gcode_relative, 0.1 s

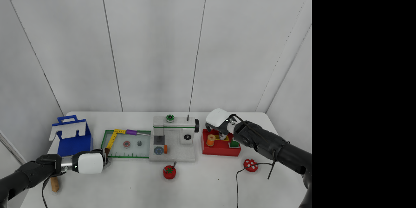R 579 -261 119, -4 2 -100, 76 65 -2, 47, tips -61 118 175, -55 188 167, -41 122 106, -58 127 97, -85 124 93. L 492 256 48, 75 -13 -65, -18 -98 -1, 21, tips -6 131 184, -6 173 179, 5 124 115, 24 130 113, 45 130 116. Camera 9 5 828, 74 1 -67, 0 -100 -1

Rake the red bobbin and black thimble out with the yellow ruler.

T1 G91 G1 X0.4 Y-0.3 Z0.2 A0.0 B0.0 C0.0 S54.2
T2 G91 G1 X-0.2 Y-0.3 Z2.5 A0.0 B0.0 C0.0 S0.0
